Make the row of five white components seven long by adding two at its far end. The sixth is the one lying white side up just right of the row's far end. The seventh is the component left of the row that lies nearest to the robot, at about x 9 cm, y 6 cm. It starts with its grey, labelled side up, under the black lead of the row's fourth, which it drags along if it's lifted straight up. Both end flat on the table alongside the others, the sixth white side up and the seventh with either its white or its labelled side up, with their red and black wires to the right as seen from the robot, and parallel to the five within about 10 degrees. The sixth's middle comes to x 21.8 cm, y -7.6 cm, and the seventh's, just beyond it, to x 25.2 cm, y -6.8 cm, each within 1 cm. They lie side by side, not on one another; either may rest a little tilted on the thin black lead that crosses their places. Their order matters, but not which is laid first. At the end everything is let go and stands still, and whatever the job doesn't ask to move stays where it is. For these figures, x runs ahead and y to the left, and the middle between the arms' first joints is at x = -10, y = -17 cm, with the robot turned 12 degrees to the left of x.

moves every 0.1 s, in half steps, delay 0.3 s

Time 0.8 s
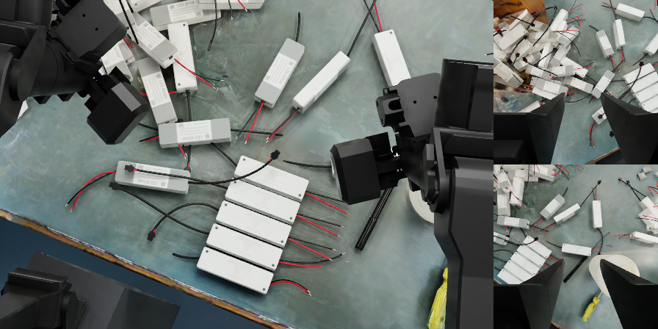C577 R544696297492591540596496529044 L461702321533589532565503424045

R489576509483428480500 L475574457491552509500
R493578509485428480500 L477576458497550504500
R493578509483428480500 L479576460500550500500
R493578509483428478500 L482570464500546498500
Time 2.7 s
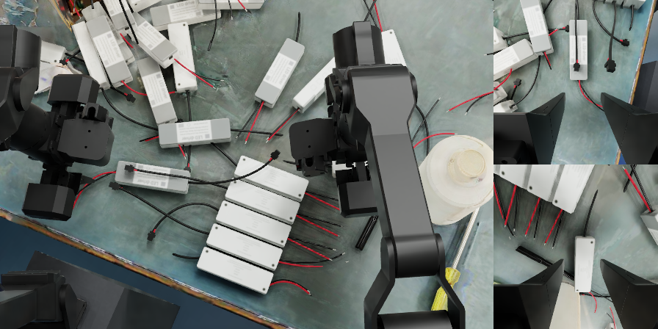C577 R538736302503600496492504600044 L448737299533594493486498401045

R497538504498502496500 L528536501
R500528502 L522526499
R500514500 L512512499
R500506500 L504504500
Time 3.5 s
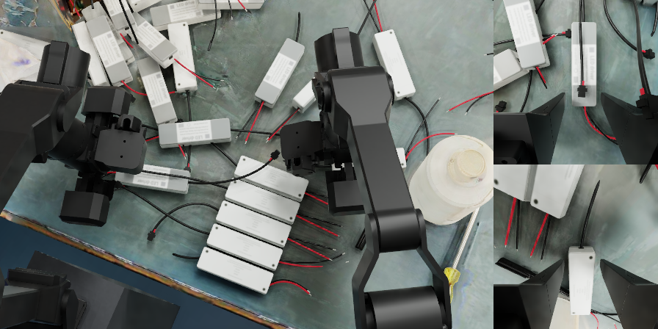C577 R537746304508599493494508599044 L457748299533594494487498401045

R500502500500500500475 L500502500500500500475
R500502498498500500488 L500500500500500500488
R500502498498500500493 L500500498500500500494
R498490500500500498493 L480500502500500500494
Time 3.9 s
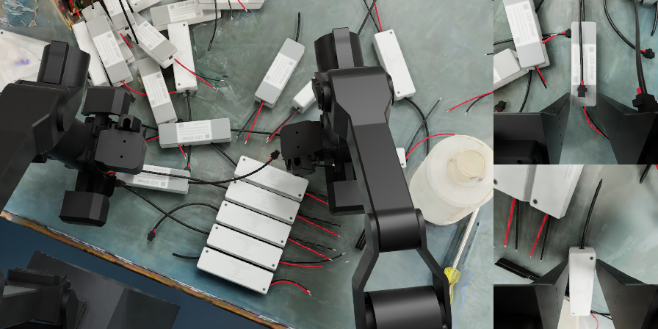C577 R537746304508599493494508599030 L456748299532594493487498401030

R498478498500500500493 L463500507500500500494
R494468501500502500490 L438498507500500500504
R492462499502504502490 L424498503
R474470503503512506490 L414498504
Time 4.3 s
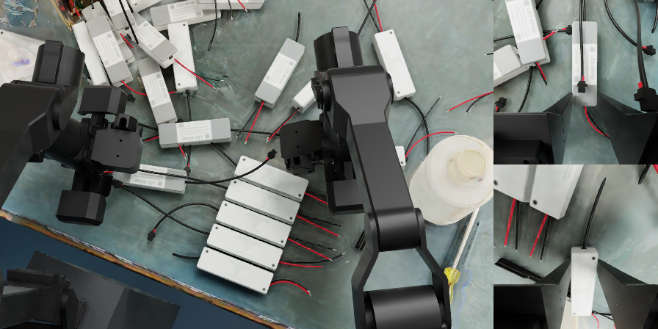C577 R537745304508599492493508599027 L454748300533594494487498401027

R460478505503520510504 L414498502
R449488510506524513500 L426476503500496500500
R447492510506524513500 L438452501500494500500
R447494510506526513490 L479438511500470502500
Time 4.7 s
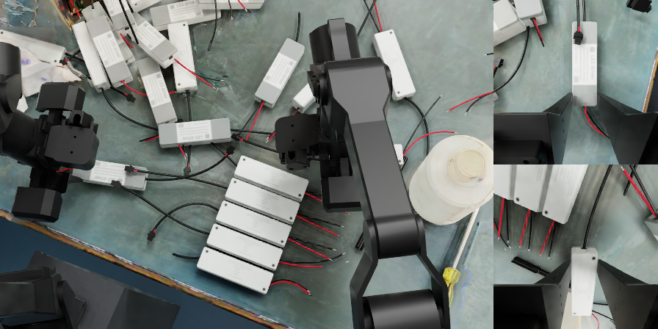C577 R533739304506600492499508600027 L439748301533594494487498401027

R447492512506526513490 L514436516498450504500
R447494512506526515490 L541450525498430504500
R447494512506526515504 L548464530499422506500
R453496510505522511500 L545476525499426506500
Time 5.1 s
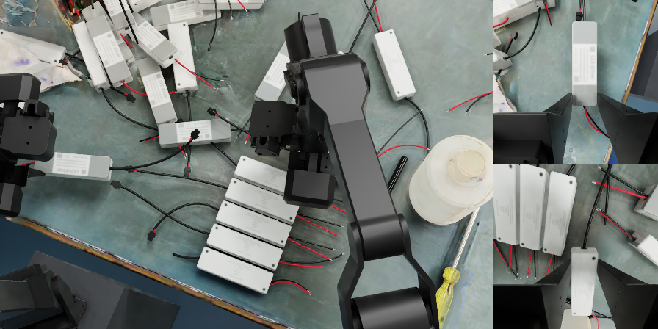C577 R523738305496600496516505599027 L430739302533594497499498400027

R459496507503518510500 L539480523498436504500
R476496505503510506490 L520490512500466502500
R494496501 L507496505500488502500
hold
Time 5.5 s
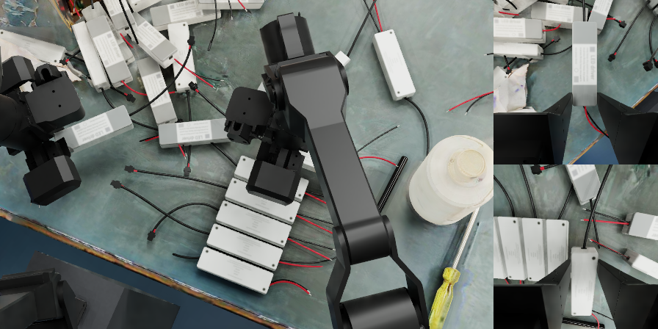C577 R513738307488599501532503595027 L440732307526596511548497412027

R502498500500500500504
hold
hold
R498498502500500500490
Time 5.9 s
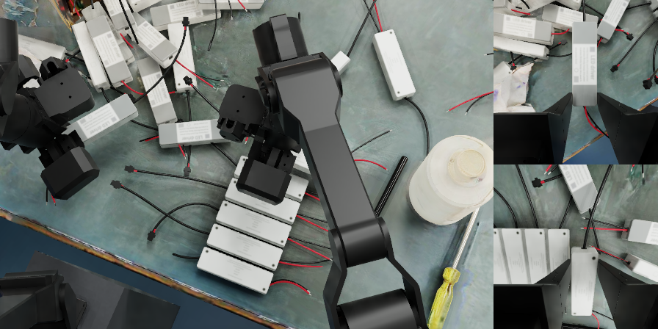C577 R511738307486599502535503594027 L442731308523596513556498417027

hold
hold
R500502500500500500504
hold
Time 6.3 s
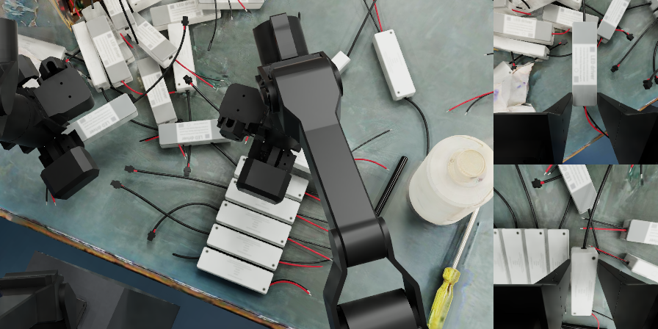C577 R511737307486599502535503594027 L442731308523596513556498417027

hold
R500500500500500500490
hold
R490500503502500500490 L508500503502478500500
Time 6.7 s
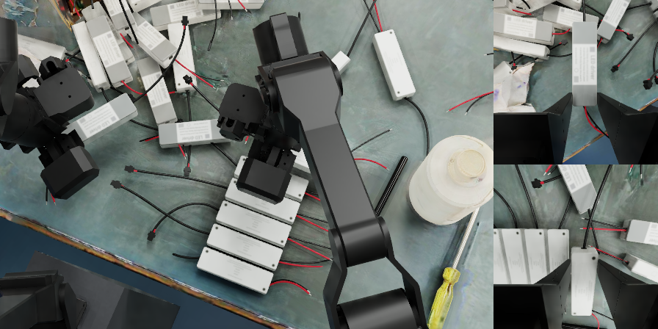C577 R511737307486599502535503594027 L442731308523596513556498417027

R478498505504500498504 L519500504500456498500
R473504507506498497500 L523500505500442500500
R473512507508498497500 L525500507500438500500
R484520504504500500490 L527500507500436500500
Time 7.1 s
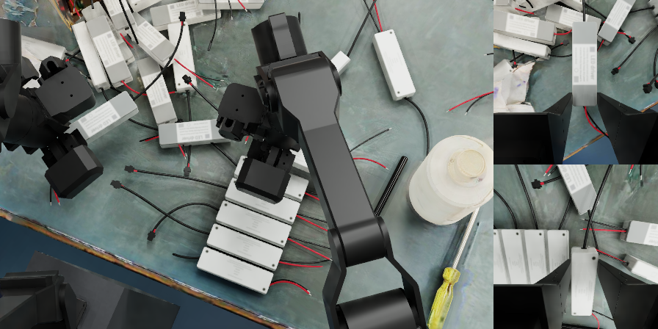C577 R510737308486599502535502594027 L443731309522596515564498423027

R494522499 L527500507500434500500
R502520498 L523498505502438500500
R500520500500500500504 L521498506502442500500
R498510500 L510500503500468500500
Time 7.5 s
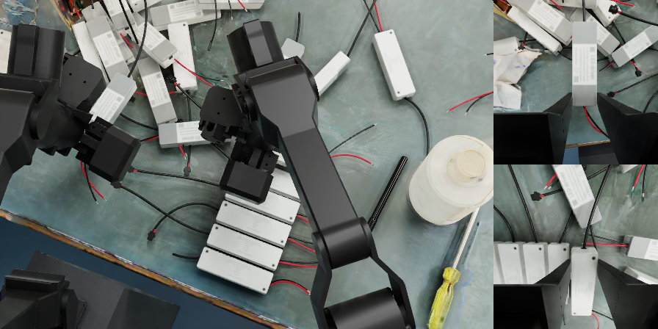C577 R506740308488599506534499594027 L449731310512597523590499457027

L504500502500490500500
R500500498500500500490
hold
hold
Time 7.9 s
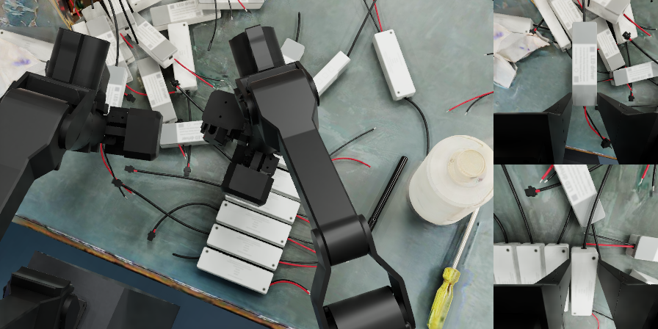C577 R506743308488599506534499594027 L452731311503597526599500487027

R500498500500500500504
hold
R500498502500500500514 L509500505500488500500
R500500500500500500510 L517500508500476500500
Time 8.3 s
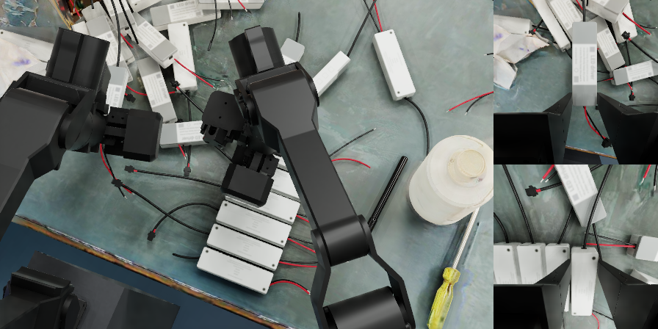C577 R506743308488599506534499594027 L452731311503597526599500486027

R500500500500500500506 L521500510498470500500
R500500500500500500495 L519500510498470500500
R500480500 L521500510498468500500
R502462498 L523500509500466500500
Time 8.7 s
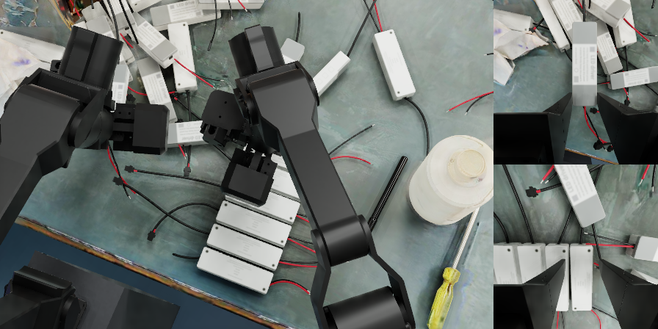C577 R506743308488599506534499594037 L455731313501597526600500496027

R522448469500510504500 L537500508500460500500
R545448436499520506500 L549500508500454500500
R562450414499528508500 L577502501502454496500
R567452405499530510500 L596504496503454494500
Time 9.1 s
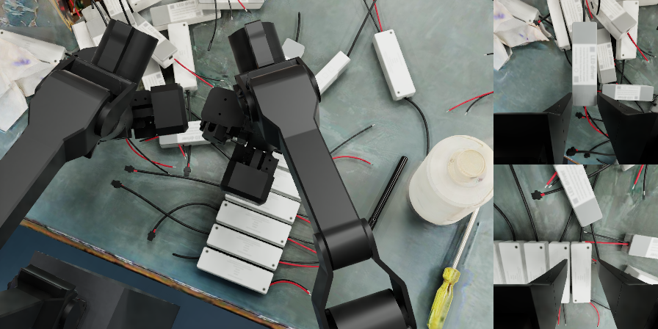C577 R506738307488599506535499594035 L460731315495597524598500520027

R571452403503536512500 L614506492505454493500
R571450403505540511500 L618508490505452493500
R571448405510544513500 L620506490507452493500
R571448407514548514500 L620506492507452493500
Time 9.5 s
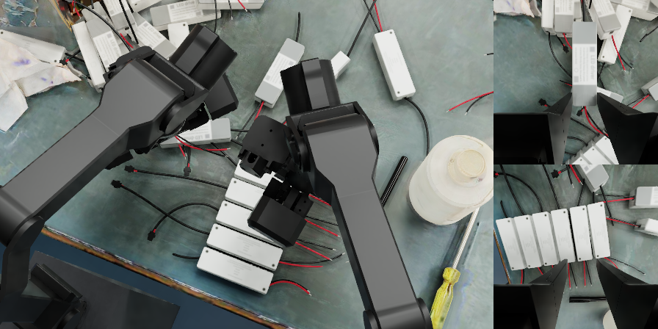C577 R518727291484598509553501585035 L476732315489597523587498549027

R568450411518550514500 L614510496505452495500
R566452413516548514500 L609514499505450495500
R552462431513538510500 L599518504506450497500
R538472449509528509500 L594520509506450499500
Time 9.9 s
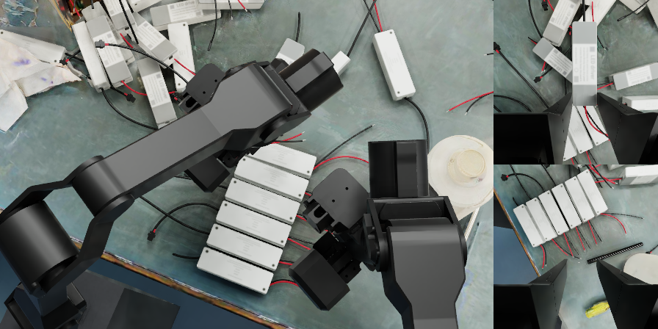C577 R533716272480595523577500564035 L500734314484596524565492575027

R517486476505514505500 L573518507504458502500
R507496493 L555512507504468502500
L527504503502484500500
L508500501
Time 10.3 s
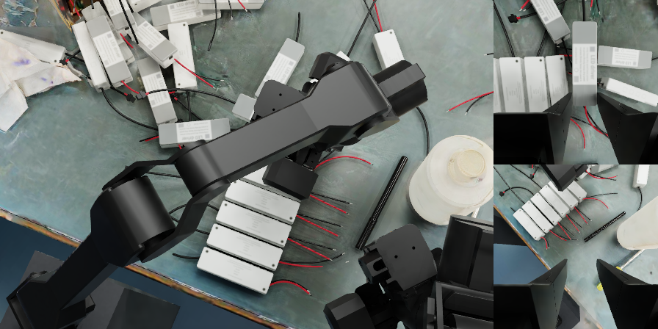C577 R542709260481591536590502543035 L520738315478595521536488592027

hold
hold
hold
hold
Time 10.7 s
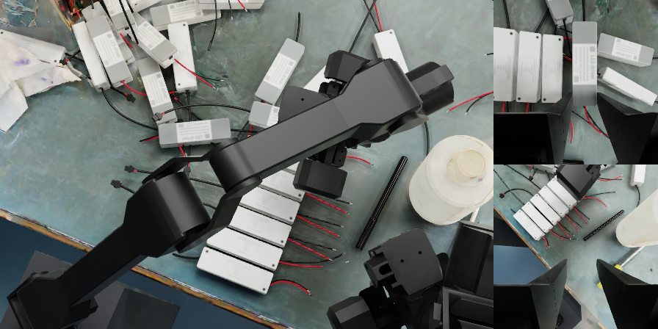C577 R542709259481591536591502542035 L524739316475595520526487596027

hold
L504510502
L510522503
L514530502496500502500
L515532504
L508526501
L502520500496500500500
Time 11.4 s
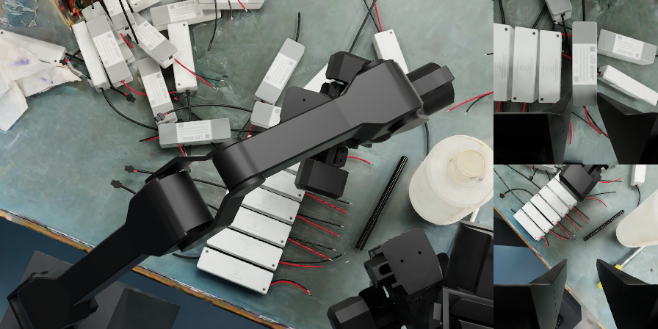C577 R542709259481591536591502542035 L525742316475595520527487596027

L500510496494500501500
L497504492492500499500
L495500491492500499500
L497500488492500499500
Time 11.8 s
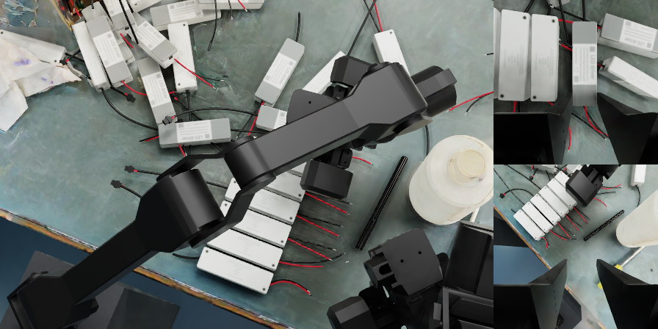C577 R542709259481591536591502542035 L527747316474595518527489596027

L499500492
hold
hold
hold
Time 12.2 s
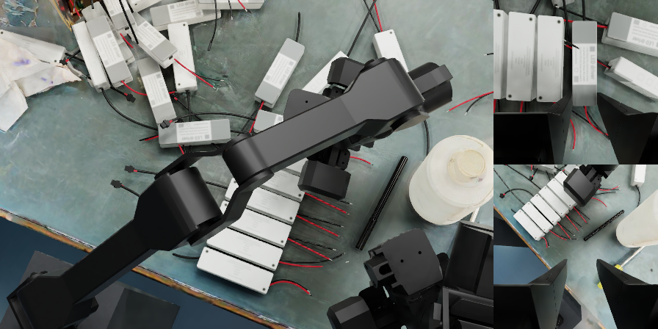C577 R542709259481591536591502542035 L526747315475596513526494596027

L500500500500502500514
L500500500500500500510
L500498500500500500506
hold
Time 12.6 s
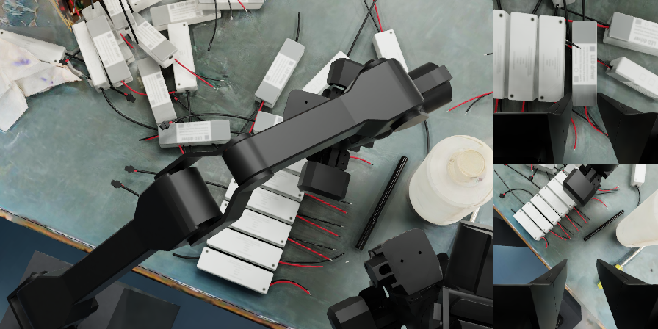C577 R542709259481591536591502542035 L526747314475596512526495596029

L498480498504500500500
L495460495508500497500
L467436492517510490500
L438422489522518483500
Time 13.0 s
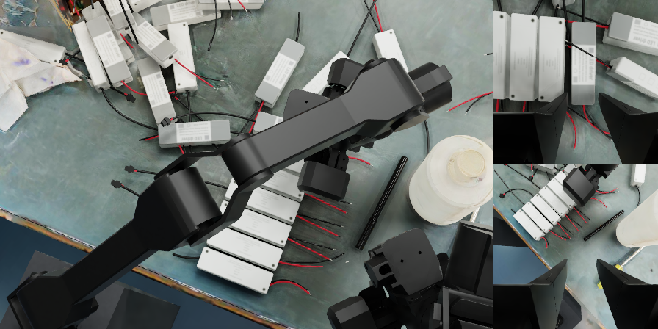C577 R542709259481591536591502542035 L526746314475596512527495596038

L413424494517530478500
L395430499510540479500
L387436499508544481500
L393436499508542481500
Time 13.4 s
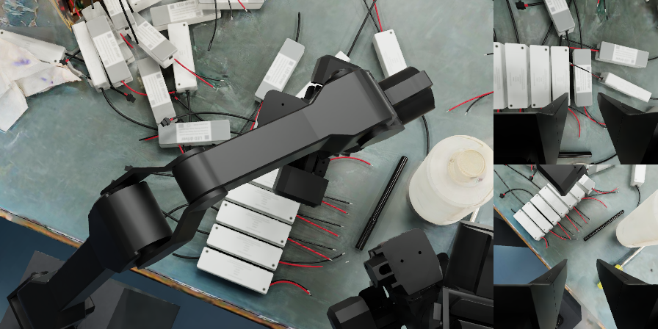C577 R542709259481591536591502542035 L518733313484596524534482592036

L413448498506534483500
L432458500505528487500
L466480498501516494500
L488492501
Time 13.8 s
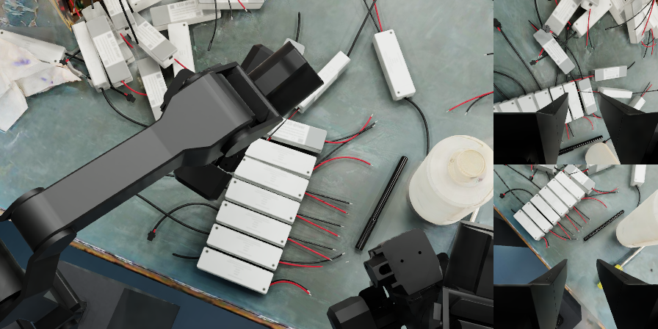C577 R542709259481591536591502542035 L497719312506595530555472579036

hold
hold
hold
hold
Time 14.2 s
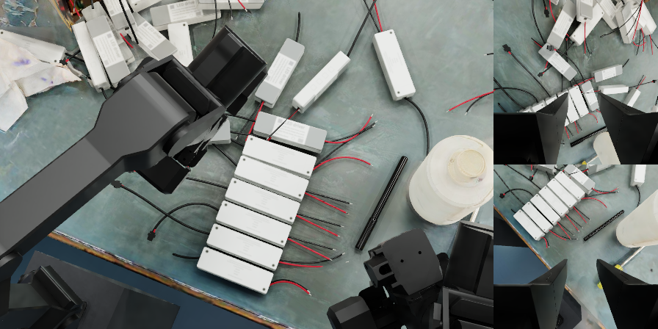C577 R542709259481591536591502542035 L491715312514594530561468573036

hold
hold
hold
hold
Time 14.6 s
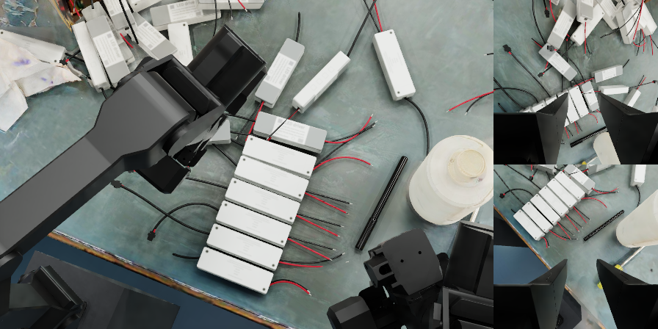C577 R542709259481591536591502542035 L491715312513594530561468573036

hold
hold
hold
hold
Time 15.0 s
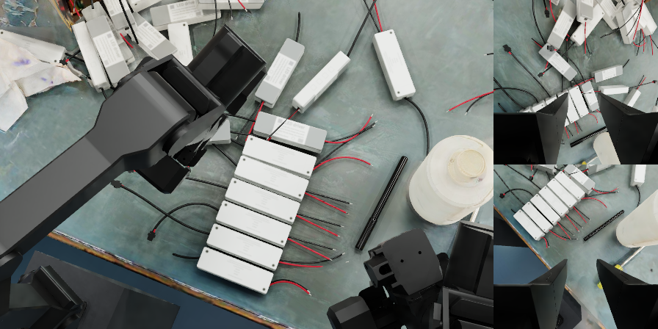C577 R542709259481591536591502542035 L491715312513594530561468573036

hold
hold
hold
hold
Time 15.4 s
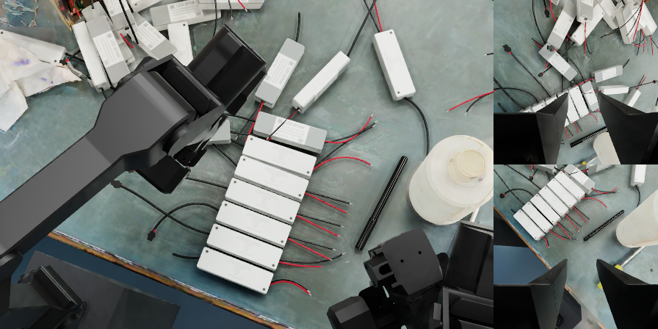C577 R542709259481591536591502542035 L491715312513594530561468573036

done
